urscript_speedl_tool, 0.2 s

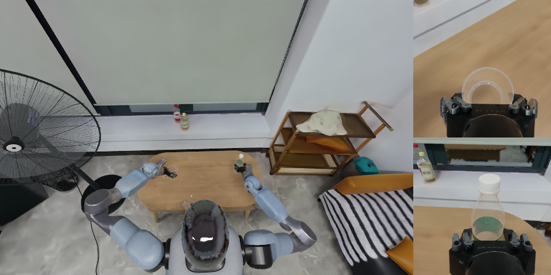R 264 1177 698, -9 58 81, 99 0 11, 63. L -259 1248 659, 30 87 40, 80 0 -60, 90. Camera 1325, 1 77 63, 100 -1 0

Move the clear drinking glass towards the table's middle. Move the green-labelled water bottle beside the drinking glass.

speedl(in_tool([-0.009, -0.143, -0.002, 0.23, 0.00, -0.15]), a=5) # right
rq_move(131) # right
speedl(in_tool([0.050, 0.084, 0.031, -0.01, 0.00, -0.01]), a=5) # left
rq_move(73) # left
